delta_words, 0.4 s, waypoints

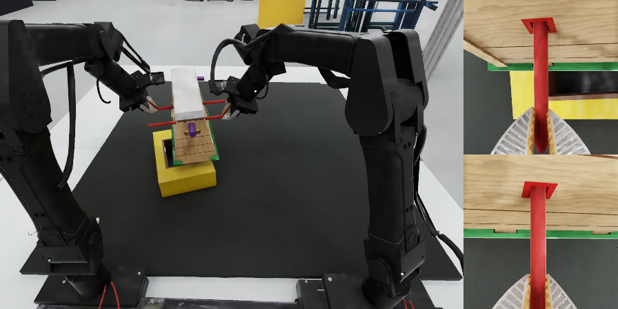R -15 363 593, -52 83 19, -20 -33 92, 7. L -221 355 616, 38 83 41, 21 35 -91, 7. Camera 563, 0 65 76, 100 0 0

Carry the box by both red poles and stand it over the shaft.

R left 30 down 2 away 8 ccw 4 tipright 1 close 7 L left 32 down 10 near 2 ccw 3 tipleft 1 close 7
